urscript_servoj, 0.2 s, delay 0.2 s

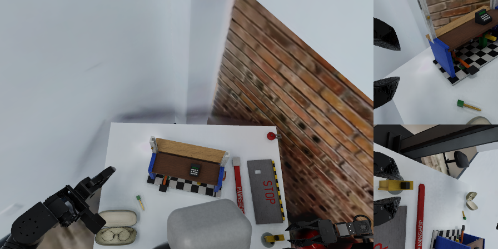R joints 39 -57 -11 -75 -33 -50 93, 132 -374 92, -9 86 -50, 99 12 2, 31. L joints -95 124 -114 -138 -37 -20 -24, 331 317 219, 61 -38 -69, -41 59 -69, 47. Camera 75 47 1248, 41 -1 -91, 1 -100 2
servoj([0.6815, -0.9913, -0.1956, -1.3176, -0.5688, -0.8765, 1.6316]) # right
rq_move(170) # right
servoj([-1.6655, 2.1572, -1.9829, -2.4088, -0.6487, -0.3436, -0.4223]) # left
rq_move(125) # left

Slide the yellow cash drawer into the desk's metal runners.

servoj([0.6918, -1.0437, -0.1367, -1.3035, -0.5850, -0.9016, 1.5865]) # right
rq_move(168) # right
servoj([-1.6340, 2.0636, -1.8654, -2.3780, -0.3149, -0.2162, -0.6952]) # left
rq_move(123) # left
